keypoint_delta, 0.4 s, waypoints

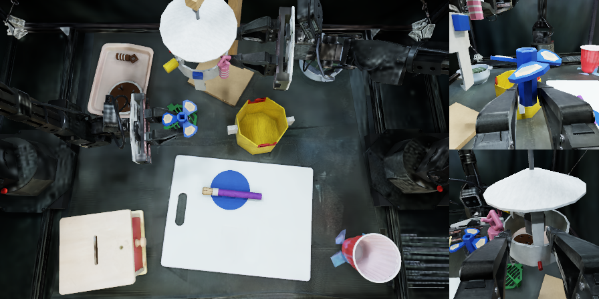R 21 450 306, -100 3 8, 8 1 100, 39. L -77 564 196, 99 -12 8, 8 1 -100, 18. Camera 721, 1 97 24, 100 -1 0

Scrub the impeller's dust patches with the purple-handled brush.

R541500497499502498501502506 L523467467499504533500505497
